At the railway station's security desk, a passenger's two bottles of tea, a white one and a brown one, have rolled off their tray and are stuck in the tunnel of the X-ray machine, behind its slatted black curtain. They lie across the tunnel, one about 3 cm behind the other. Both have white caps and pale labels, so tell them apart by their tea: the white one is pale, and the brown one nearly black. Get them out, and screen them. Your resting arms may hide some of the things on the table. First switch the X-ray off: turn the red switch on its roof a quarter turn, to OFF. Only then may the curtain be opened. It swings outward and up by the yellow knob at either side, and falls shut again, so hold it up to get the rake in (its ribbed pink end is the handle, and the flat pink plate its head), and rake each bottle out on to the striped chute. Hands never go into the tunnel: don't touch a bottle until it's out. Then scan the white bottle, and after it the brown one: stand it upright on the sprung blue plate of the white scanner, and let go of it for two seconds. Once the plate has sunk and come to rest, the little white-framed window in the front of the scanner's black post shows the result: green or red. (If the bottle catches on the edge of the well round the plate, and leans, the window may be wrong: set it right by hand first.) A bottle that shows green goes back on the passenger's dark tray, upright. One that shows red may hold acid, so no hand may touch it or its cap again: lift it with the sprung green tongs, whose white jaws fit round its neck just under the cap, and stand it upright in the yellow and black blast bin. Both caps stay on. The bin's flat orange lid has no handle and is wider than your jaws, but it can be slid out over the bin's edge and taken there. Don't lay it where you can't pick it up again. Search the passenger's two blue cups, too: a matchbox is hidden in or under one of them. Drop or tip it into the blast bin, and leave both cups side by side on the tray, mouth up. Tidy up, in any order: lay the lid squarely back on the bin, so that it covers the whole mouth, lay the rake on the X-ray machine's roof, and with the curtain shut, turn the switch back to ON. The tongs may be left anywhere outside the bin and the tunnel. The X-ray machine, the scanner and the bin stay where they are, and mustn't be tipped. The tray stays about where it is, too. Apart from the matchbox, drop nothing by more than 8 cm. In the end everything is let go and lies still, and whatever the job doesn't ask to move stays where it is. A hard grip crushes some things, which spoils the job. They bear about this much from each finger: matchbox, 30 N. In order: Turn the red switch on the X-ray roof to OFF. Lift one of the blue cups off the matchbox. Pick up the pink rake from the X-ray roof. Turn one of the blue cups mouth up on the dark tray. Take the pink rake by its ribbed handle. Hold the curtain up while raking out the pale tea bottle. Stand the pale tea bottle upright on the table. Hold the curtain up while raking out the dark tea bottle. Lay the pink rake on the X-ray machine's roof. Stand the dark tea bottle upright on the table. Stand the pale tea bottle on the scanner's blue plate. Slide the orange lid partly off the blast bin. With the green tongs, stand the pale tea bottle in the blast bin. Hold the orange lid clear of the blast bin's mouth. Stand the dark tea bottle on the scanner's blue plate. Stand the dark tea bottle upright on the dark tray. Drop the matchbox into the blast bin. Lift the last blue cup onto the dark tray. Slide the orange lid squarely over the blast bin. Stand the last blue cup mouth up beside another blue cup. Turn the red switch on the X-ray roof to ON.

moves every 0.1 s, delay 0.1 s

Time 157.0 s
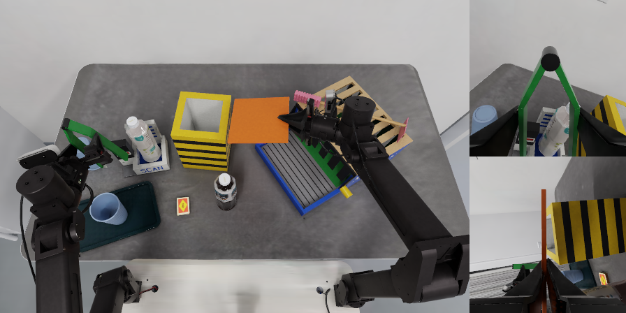C565 R526652348411521539518598489004 L413651332493528596592464517060

R535484485501499495497 L514491508507506512500
R523488488502498497497 L509492506506504508500
R522490487501497497497 L510492507506503508500
R527488485501497496497 L512493508506504509500
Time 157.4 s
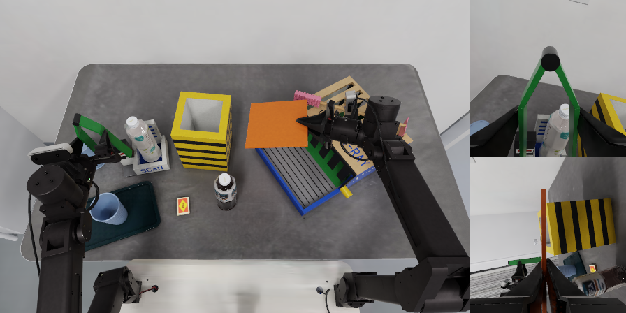C565 R538649343412527539524596486004 L418649335497521598597475508060

R533486484502498495497 L514492509507504510500
R522489486502497497497 L509493507506503507500
R517491488501497498497 L509495509505502506500
R516490489502497498497 L510497512504502505500
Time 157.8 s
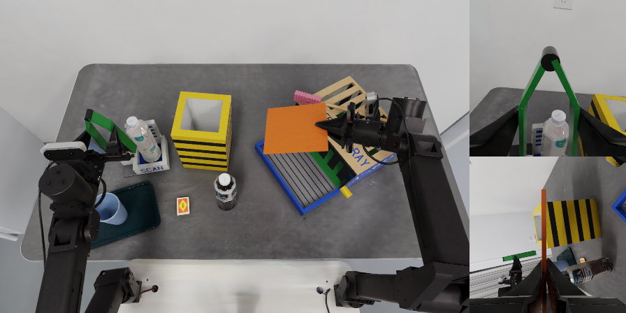C565 R548646339414533538529594485004 L423647338501515599599485501060

R517491490502498498497 L511498512503501504500
R513492491502497499497 L508497509503501503500
R510492493502497500497 L506497507503500503500
R507492495502498500497 L505498507
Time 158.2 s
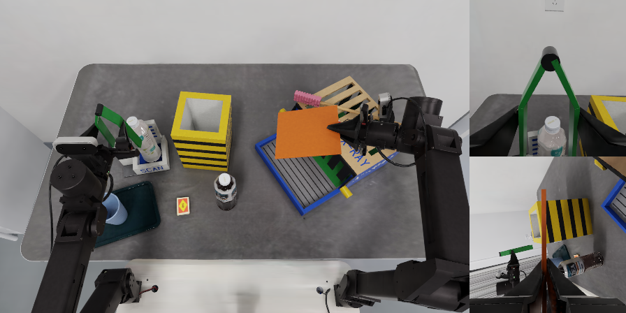C565 R554645336415537537533593483004 L427648342503512599600490498060

R506492496 L504499507
R505492496502498501497 L503499507
R506493496 L503499507
R505493496502498501497 L503498507
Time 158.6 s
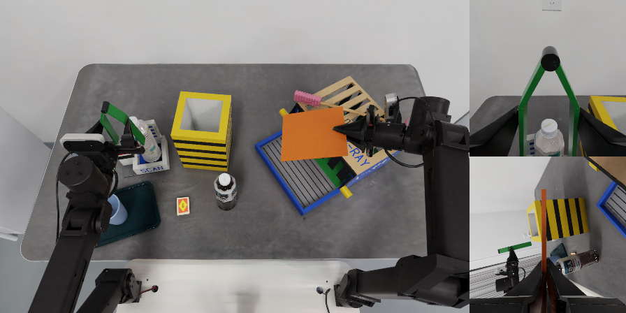C565 R557644334415538537534592483004 L429649344503512599600492498060

R504493497503498501497 L502497505
R501493499503498501497 L500496503
R500493500503499502497 L499495501
R499493500503499502497 L499495501
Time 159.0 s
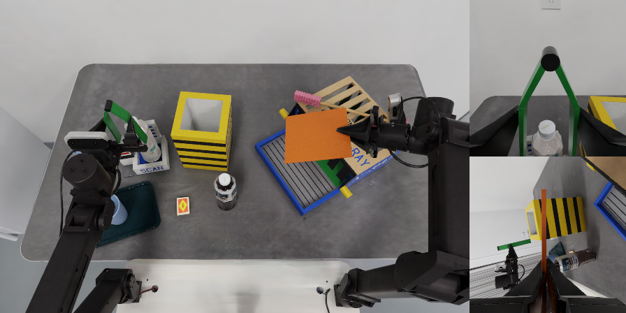C565 R559644333415539536535592483004 L430649346503512599600492498060

R499493500503499502497 L499496501
R499494500503499502497 L499496501
R499494500503499502497 L500497501
R499494500 L500498500
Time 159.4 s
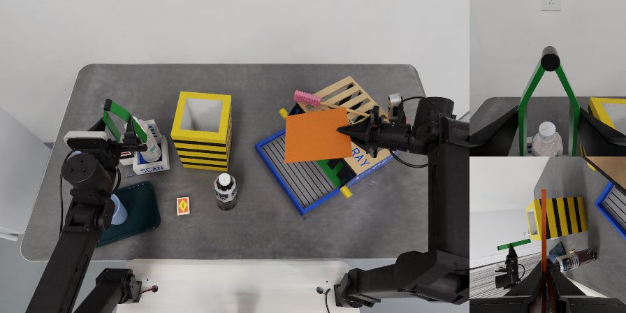C565 R559644334415538536535592483004 L430649346502511599600492499060

R499496500
R499497500
hold
hold
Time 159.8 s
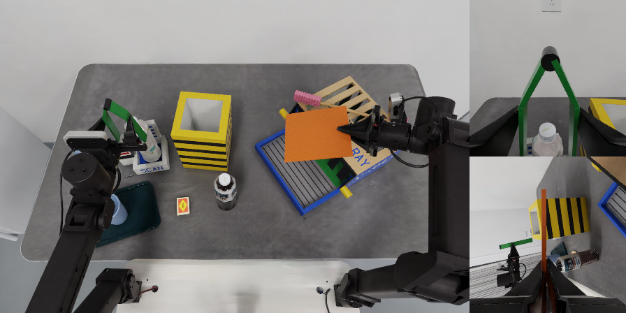C565 R559643334414537536534593485004 L430648346502511599600492499060

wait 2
L500500508
L500500515
L500501519
L500500520
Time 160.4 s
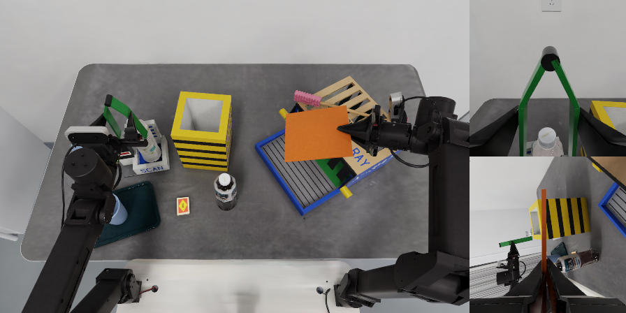C565 R559642334414537536534593486004 L430648350502511599600492499060

L499500518
L499500516
L500500513
L500500511
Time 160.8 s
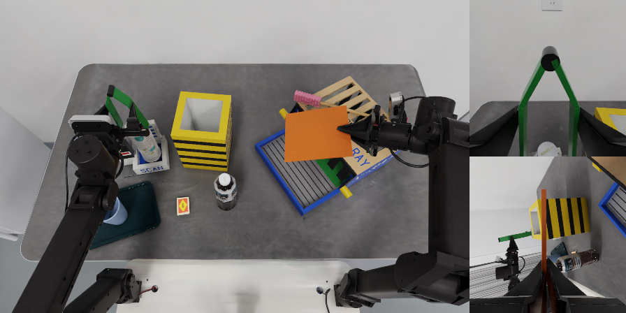C565 R559642333414537536534593486004 L430648356502511599600492499060

L500501506
L500501503
L500501501500501500460
L500502501500501500460
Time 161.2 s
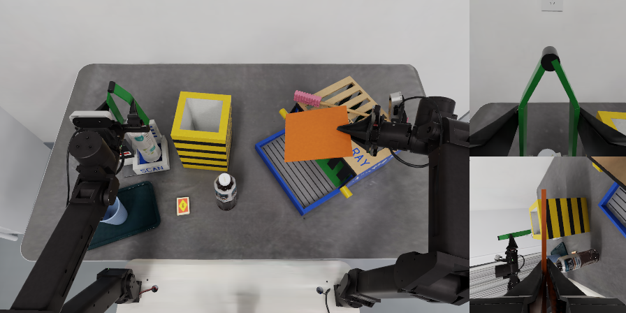C565 R559642333414537536534593486004 L430648358502510599600492499060

L500503501500500500460
L500504501499500500460
L500504501499500500460
L501504500499501500460
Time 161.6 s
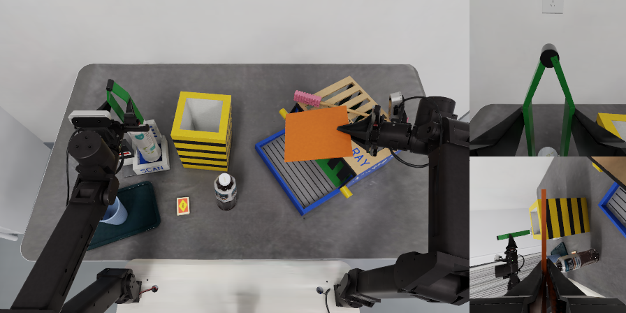C565 R559642333414537536534593486004 L429647358502509600600492499048

L501497500
L500491500
L500485500
L500482499
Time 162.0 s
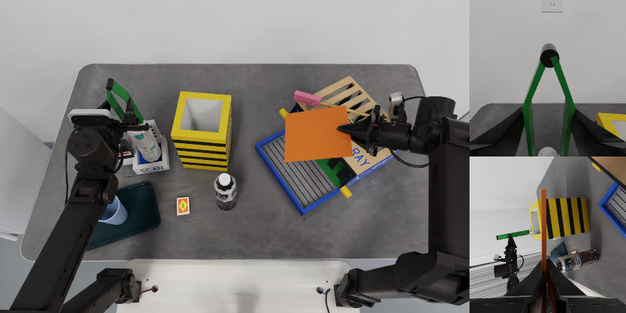C565 R559642333414537536534593486004 L429647358502511599600492499047

L500471499
L500461499504500500490
L500448499506500500490
L500439499507500500490
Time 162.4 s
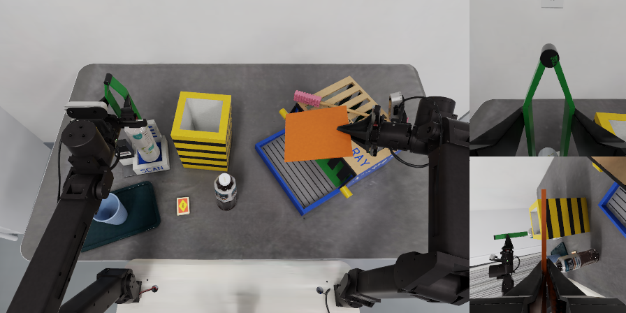C565 R559642333414537536534593486004 L429644358502517599600492499047

L500438498507500500490
L500442497506500500490
L500451497505500500490
L500457498505500500490
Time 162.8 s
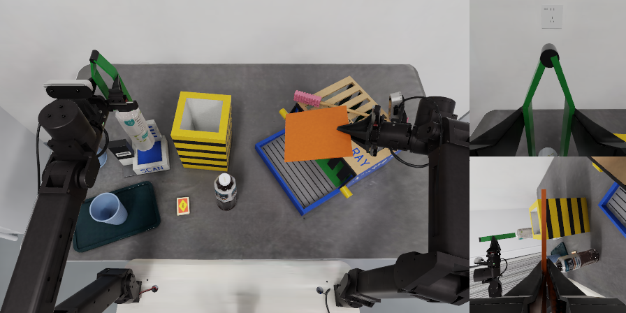C565 R559642333414537536534593486004 L429626358502515599600492499047

L500465498506500500490
L500470498506500500490
L500476497506500499490
L500479497507500499490
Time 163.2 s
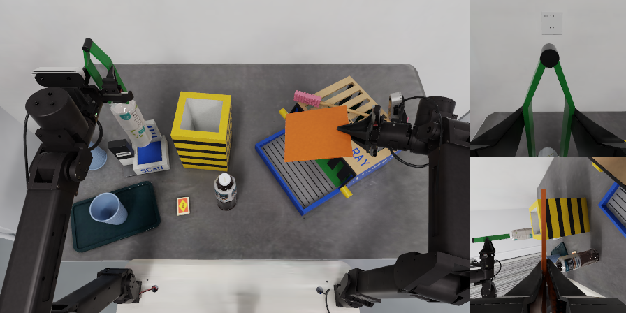C565 R559642333414537536534593486004 L429620358502516599600492499047

L500480497507500500490
L500479498507500500490
L500479498507500500490
L500479497507500500490
L500482498507500500490
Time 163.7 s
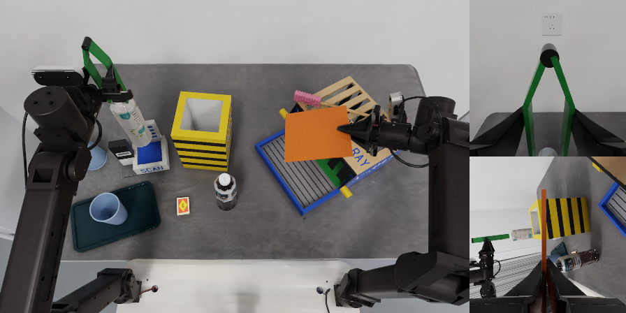C565 R559642333414537536534593486004 L429618358502515599600492499047

L500487498505500500490
L500492499
L500497499
hold
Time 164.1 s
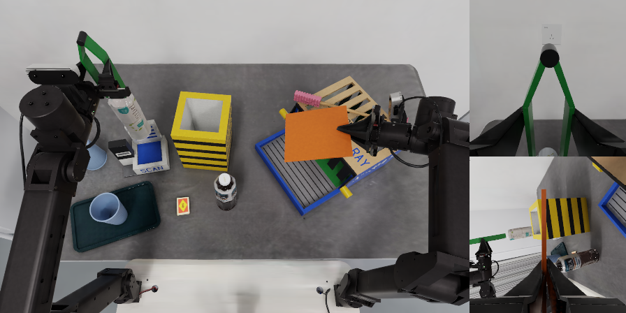C565 R559642333414537536534593486004 L429615358502510599600492499047

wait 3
L501497500
L502495500
L503494501500501500490
L504496502
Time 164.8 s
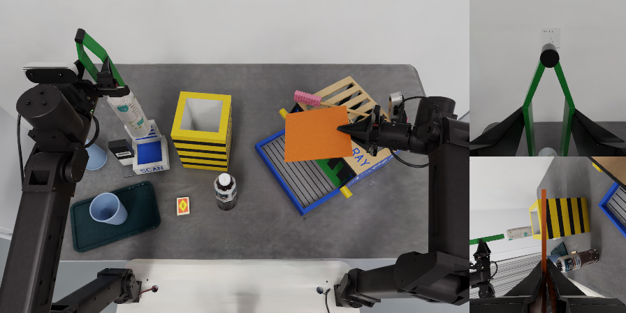C565 R559642333414537536534593486004 L430612358503508600600492498047

L506493503498503500490
L508488503497504500490
L511480503498506500490
L515477503498507500490
